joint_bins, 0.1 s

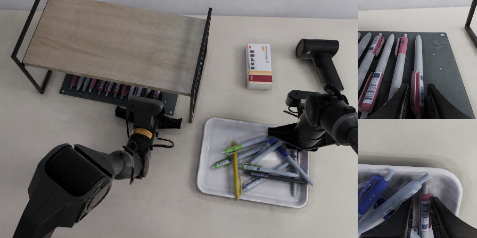R joints 6 119 -70 -2 48 13, 364 -267 22, 0 0 -100, -7 -100 0, 19. L joints -35 141 -62 -30 -52 7, 477 80 16, 92 -15 -36, -16 -99 0, 19. Camera 81 0 877, 37 2 -93, 5 -100 0

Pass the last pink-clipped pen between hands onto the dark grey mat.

128 129 128 128 127 128 51 128 128 128 128 128 128 47
